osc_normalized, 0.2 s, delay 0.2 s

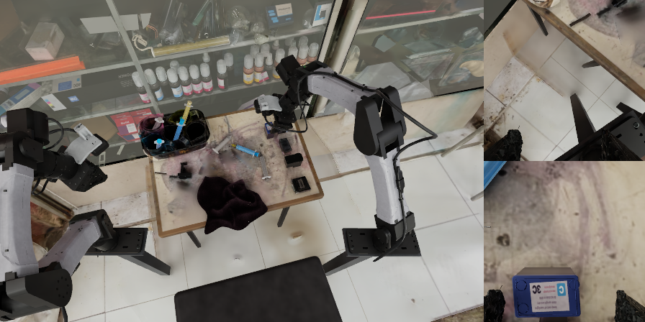R 392 -90 58, -4 44 -90, 98 20 6, 71. L 130 383 197, 31 -22 -93, -59 -81 0, 52. Camera -182 1 837, 48 1 -88, 0 -100 -1

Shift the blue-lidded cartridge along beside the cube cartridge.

[-0.003, -0.003, -0.017, -0.006, 0.005, -0.002, -0.53, 0.000, 0.000, 0.000, 0.000, 0.000, 0.000, -0.11]
